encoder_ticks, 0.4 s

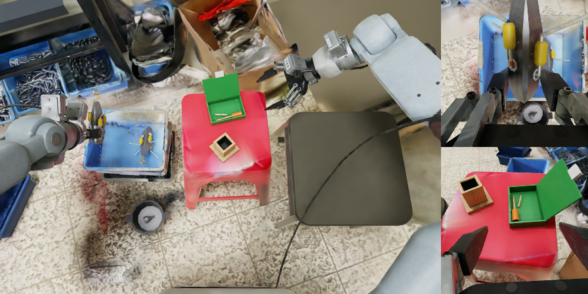R joints 43 55 -102 59 82 15 -76, 554 -100 501, -16 79 -60, 98 20 1, 84. L joints 89 48 -26 -112 -144 19 -12, 482 363 428, 40 -2 -92, 0 -100 1, 35. Camera 154 3 1285, 31 1 -95, 0 -100 -1
2542,2674,883,2722,2982,2224,1183,84,3061,2594,1751,774,413,2269,1912,35

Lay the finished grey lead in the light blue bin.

2502,2701,889,2681,2990,2242,1181,85,3165,2576,1731,813,415,2213,1904,0
